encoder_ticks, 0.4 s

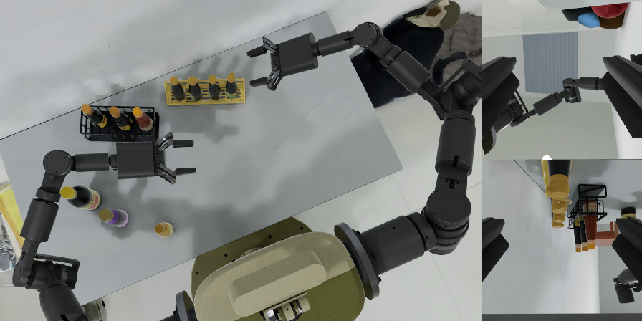R joints -28 50 26 -65 122 56 109, 575 -191 211, 26 81 -52, -95 31 -1, 77. L joints -131 -69 140 -78 -117 70 -99, 393 58 243, -28 -93 -24, 96 -29 0, 63. Camera 121 34 1503, 17 -7 -98, -39 -92 0
1726,2613,2342,1311,3435,2687,3284,77,555,1264,3645,1162,720,2839,921,63

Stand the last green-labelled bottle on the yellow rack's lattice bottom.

1735,2606,2342,1305,3436,2693,3291,77,555,1264,3645,1162,720,2839,921,63
